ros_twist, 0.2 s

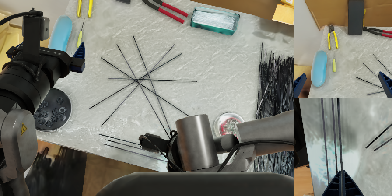R 203 -88 46, 3 5 -100, 97 -24 2, 2. L 445 210 263, 83 -14 -54, -18 -98 -1, 101. Camera 149 7 860, 26 -1 -96, 1 -100 1

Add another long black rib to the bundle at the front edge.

right_twist: {linear: {x: -0.059, y: -0.016, z: -0.093}, angular: {x: 0.00, y: 0.00, z: 0.01}}
right_gripper: {position: 0.000}
left_twist: {linear: {x: 0.000, y: 0.000, z: 0.000}, angular: {x: 0.00, y: 0.00, z: 0.00}}
left_gripper: {position: 0.101}
